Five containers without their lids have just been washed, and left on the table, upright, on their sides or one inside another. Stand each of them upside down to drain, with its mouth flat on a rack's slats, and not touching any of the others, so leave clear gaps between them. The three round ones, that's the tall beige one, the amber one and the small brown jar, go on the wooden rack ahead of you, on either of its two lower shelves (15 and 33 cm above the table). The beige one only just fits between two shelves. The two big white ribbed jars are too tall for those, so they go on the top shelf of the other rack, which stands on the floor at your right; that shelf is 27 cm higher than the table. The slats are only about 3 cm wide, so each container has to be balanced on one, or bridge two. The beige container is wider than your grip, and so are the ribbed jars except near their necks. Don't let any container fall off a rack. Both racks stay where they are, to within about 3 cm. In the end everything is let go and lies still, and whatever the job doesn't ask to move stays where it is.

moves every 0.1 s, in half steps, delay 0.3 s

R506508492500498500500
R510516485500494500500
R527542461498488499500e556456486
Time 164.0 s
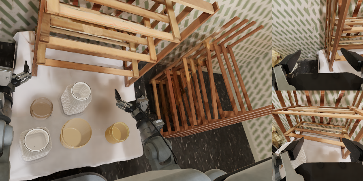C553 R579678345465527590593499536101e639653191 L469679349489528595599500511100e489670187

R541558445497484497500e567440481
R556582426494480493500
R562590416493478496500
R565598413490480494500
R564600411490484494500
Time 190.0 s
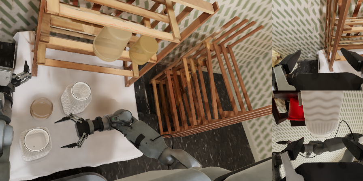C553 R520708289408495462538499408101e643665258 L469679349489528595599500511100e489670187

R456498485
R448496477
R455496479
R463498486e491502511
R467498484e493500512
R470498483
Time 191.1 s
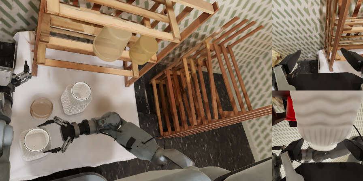C553 R505707284408495462538500407101e637668259 L469679349489528595599500511100e489670187

R501500498500498500460
R499500498500500500460
R499500498500500500460
R499500498500500500460
R501476498
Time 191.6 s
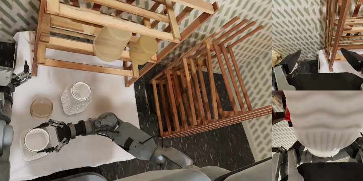C553 R502707283408495462538501407087e637668260 L469679349489528595599500511100e489670187

R501450498
R500432500
R498430501
R498458501e521484517
R498482501e511490518
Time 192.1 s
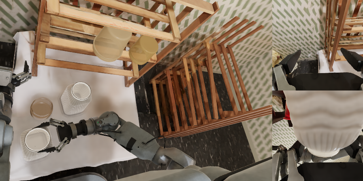C553 R502702282408496462538500408087e639667260 L469679349489528595599500511100e489670187

hold
hold
hold
hold
hold
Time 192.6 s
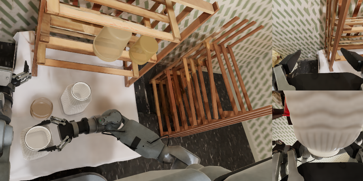C553 R502695282408496462538500407087e644664261 L469679349489528595599500511100e489670187

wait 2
R512498505494504500490
R524498510489510499490
R555500524479522498490
R576494535466530497490
R602496544456540498490
R613492549452546499490
R621494545449546504490
R621490545448544508490
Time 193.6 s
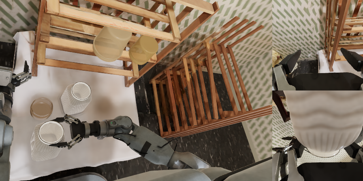C553 R516692291402489486516478404087e656657252 L469679349489528595599500511100e489670187

R623492545450544514490
R623490546451544518490
R622492543451544524490
R622492541454542528490
R623492538457542533490
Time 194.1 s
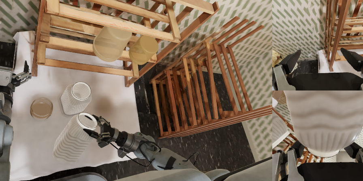C553 R545690304406484529486440421087e672644236 L469679349489528595599500511100e489670187

R625490538460542536490e506472432
R624490536463542539490e497480430
R624488536466542541490
R624488536471542545490
R624484534476540546490
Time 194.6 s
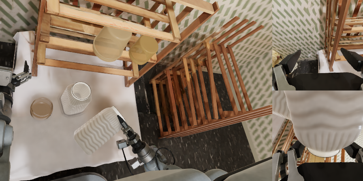C553 R577687317432479570486410459087e676635222 L469679349489528595599500511100e489670187

R626486533481540549490
R628482533485540550490
R627484531489540551490
R627480531493540550490
R628480533498540551490
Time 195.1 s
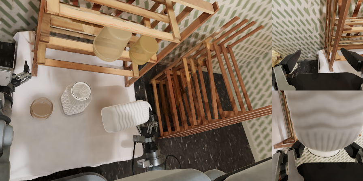C553 R609684327473479594516403483087e673633209 L469679349489528595599500511100e489670187

R628480533501538549490
R628480533505538548490
R628476533509538547490
R626476533513538548490
R628476535517538545490e454550500
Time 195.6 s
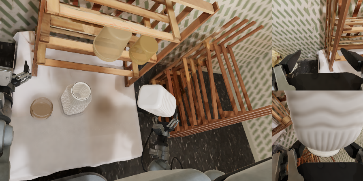C553 R643681335518482597552418475087e666637201 L469679349489528595599500511100e489670187

R628478535518538543490e453556511
R632478534520538542490
R632478534522538540490
R632478534523540537490
R633480536524540535490
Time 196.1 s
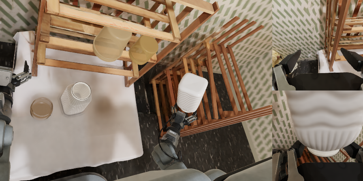C553 R675677343556488582567449447087e657648202 L469679349489528595599500511100e489670187

R633480536526540534490
R631484532525540530490
R627488531525538528490e464546610
R609504527516528520490e476528594
R592516526510518512490
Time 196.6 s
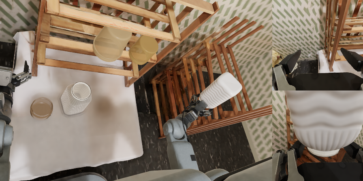C553 R707674352582498557556484418087e649661218 L469679349489528595599500511100e489670187

R570530520504510505490
R554532516
R533536507
R521534502
R511528501
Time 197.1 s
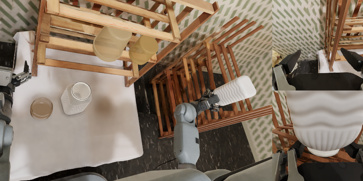C553 R731677360591504542542500409087e645666237 L469679349489528595599500511100e489670187

R506522500
R504512499
R501506498
hold
hold
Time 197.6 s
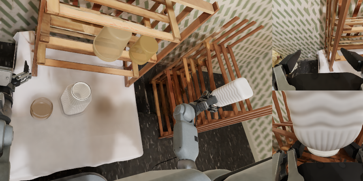C553 R733682361591505541541500409087e645666240 L469679349489528595599500511100e489670187

hold
R499500498499500498515
R499500498499500498515
R501502498500500500513
R501502498500500500505
hold
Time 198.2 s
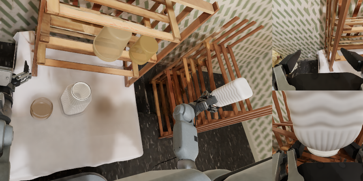C553 R733682361591504541541500409092e645666240 L469679349489528595599500511100e489670187

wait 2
R483500492
R467500484
R443498474
R427494471
R408496470500494500500
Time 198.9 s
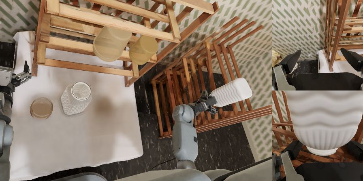C553 R732683359591504541541500409101e644667239 L469679349489528595599500511100e489670187

R398498470500490500500
R382506473501478502500
R371512478502468501500
R365516478502464499500
R362520481502462499500
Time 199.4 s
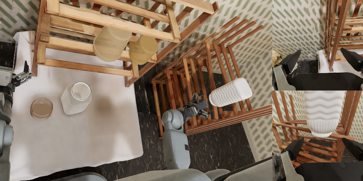C553 R711683352589504546546500411101e639668226 L469679349489528595599500511100e489670187

R360520481502462499500
R361522479502462499500
R361522479502462501500e528462451
R363524478502462499500e533462462
R361522479502462499500
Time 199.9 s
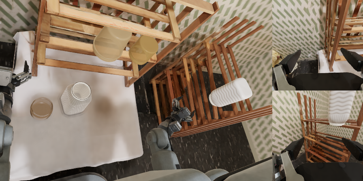C553 R678687347570501571571501430101e637663206 L469679349489528595599500511100e489670187

R361526479500462500500
R361522479500462500500
R363522478500462500500
R363522478502462499500
R365526478502462499500
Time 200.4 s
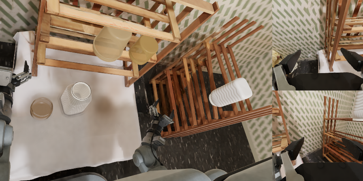C553 R643692341543499590590502457101e641655196 L469679349489528595599500511100e489670187

R365528478500462500500
R365526478500464500500
R365522478502464499500
R363522478502462499500
R365524480502462499500
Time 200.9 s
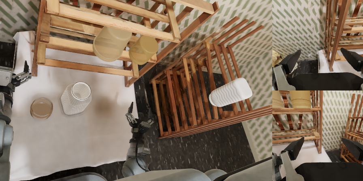C553 R605698335507497600600501493101e644654196 L469679349489528595599500511100e489670187

R365522480502462499500
R364522480502462499500
R364520480502462499500
R379518482502468499500
R394516484502472499500
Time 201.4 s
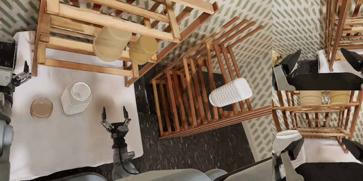C553 R570704329473496596596501527101e643658202 L469679349489528595599500511100e489670187

R426512489502480499500
R455506496502486499500
R479502500502494499500
R492500502
hold
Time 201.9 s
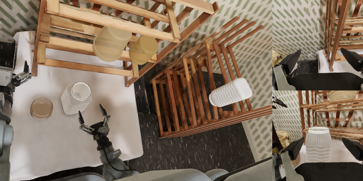C553 R548707326453495588588500547101e641662209 L469679349489528595599500511100e489670187

hold
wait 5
R489500520
R478498541
R477496550
R479498545
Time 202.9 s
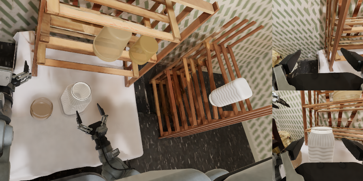C553 R547707326452494588588499548101e640663211 L469679349489528595599500511100e489670187

R481504535
R481502530
R483504528
R485502529e497510534
R485502527e498508536
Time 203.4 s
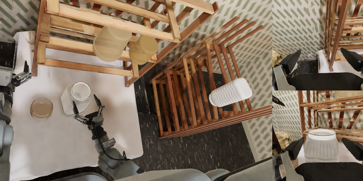C553 R541707337452494588588499548101e636668218 L469679349489528595599500511100e489670187

R483502528
R490502517500500500460
R497502505498500501460
R499504498498500501460
R499504498500500500460
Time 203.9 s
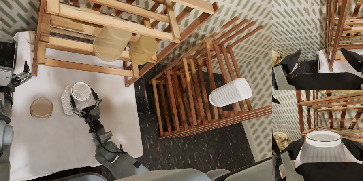C553 R538706343452493588588499548096e634670223 L469679349489528595599500511100e489670187

R499504498500500500460
R499504498498500499460
R500478500
R501454498
R502432499
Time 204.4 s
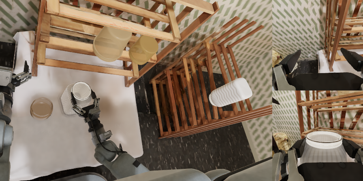C553 R537706344452493588588500548085e634670224 L469679349489528595599500511100e489670187

R501426504
R501450504
R502476501
R502496501
R502496501
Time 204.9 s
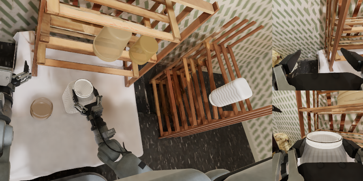C553 R537696343452495588588500548085e637668222 L469679349489528595599500511100e489670187

R503496503
R503496503
R502496501
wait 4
R514500504501500496490
R525500508503502489490
R559498517503504474490
R583496522503506466490
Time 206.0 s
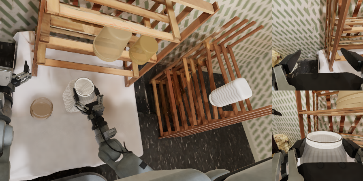C553 R538694344452495588588499548085e639667221 L469679349489528595599500511100e489670187

R614488535506506455490
R622490536506506448490
R632486540508506446490
R627488537506504446490
R627488539503502443490e577430516
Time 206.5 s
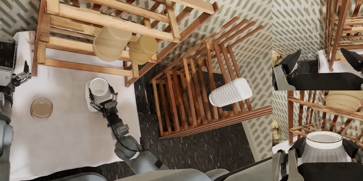C553 R558695349456506590585472544085e652660222 L469679349489528595599500511100e489670187

R625490540500500442490e572424521
R626488542500498442490
R626490542500496440490
R628492541497494438490
R628492543495494439490
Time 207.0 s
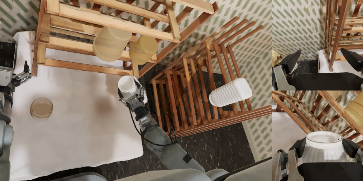C553 R591694359466524591561432541085e673641227 L469679349489528595599500511100e489670187

R629492545495494437490
R631494544495496437490e532402555
R631494544493498438490e522406556
R633492544490498436490
R633488546490500434490
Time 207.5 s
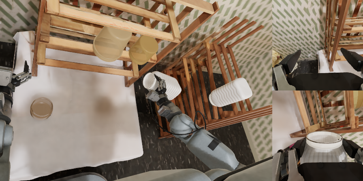C553 R626692371482544588509412546085e687613242 L469679349489528595599500511100e489670187

R635488545490502434490
R634486541488506435490
R637480545488510435490
R633470546488516437490
R633468544489520439490
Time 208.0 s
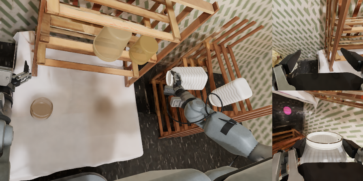C553 R656690380509555583463424554085e689597256 L469679349489528595599500511100e489670187

R628466541492524440490
R631468536489528439490
R630470532490534441490
R633464531494538441490e436590570
R630470528495540443490
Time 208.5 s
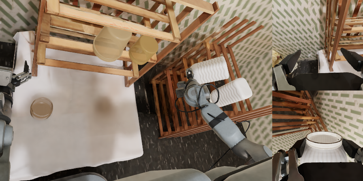C553 R690683390552545572438462568085e685614260 L469679349489528595599500511100e489670187

R631474522496540447490
R616492520496532462490
R602506517497522476490
R580518517499512488490
R563528511499508496490
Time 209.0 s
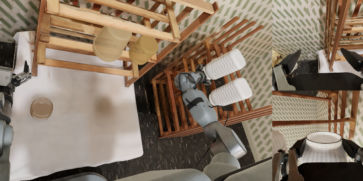C553 R723675398587511547453497588085e667634279 L469679349489528595599500511100e489670187

R541530507
R525528501
R512524499
R508520498
R504510499
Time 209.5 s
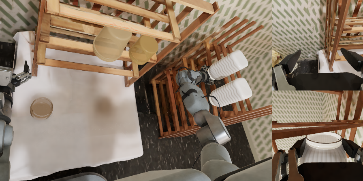C553 R735681402590507543457499590085e657638290 L469679349489528595599500511100e489670187

R501504498
R501504498
R501504498
R501504498
R501504498
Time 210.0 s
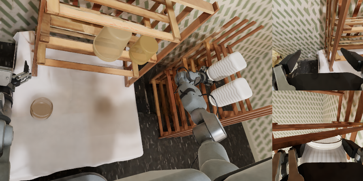C553 R736683402590506543457499590085e653639292 L469679349489528595599500511100e489670187

R501504498
R499504498
R499504498
R499504498
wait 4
R499502498498500501517 L505510495500504500500
R499502498498500501517 L509522487500506500500
R483500492500500500515 L520554469500512500500
R469498486502500499506 L529576455502520499500e450466448
R443496483 L538606437498526501500e440460442
R427496477 L547618429497528503500
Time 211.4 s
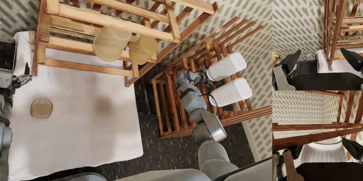C553 R736684402591507542458500591098e654639291 L471681348493527596600500507100e488669185

R422494480 L553622423492528500500
R427488483 L552620419490530501500
R447488490 L550612419492530500500
R466490497 L548614420490528501500
R485490500e501512487 L544620427492526500500
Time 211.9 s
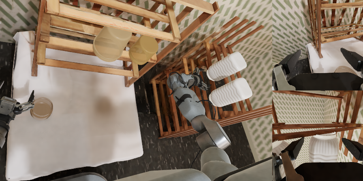C553 R722684394591507541459500591101e659641284 L484706331518527595598501481100e478661174

R495490504e497512488 L540624437496524499500
R499496502 L530618450496520499500
R499492504 L522608459496518501500
R497492505 L516576475498512501500
R497492505 L510552483498506499500
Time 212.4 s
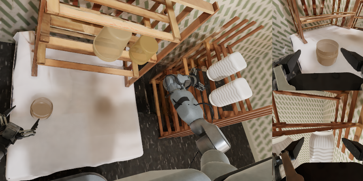C553 R717684393591507542458500591101e660642281 L494730316538529588592500461100e474660174

R499494504 L507522494
R501496502 L501510498
hold
hold
hold
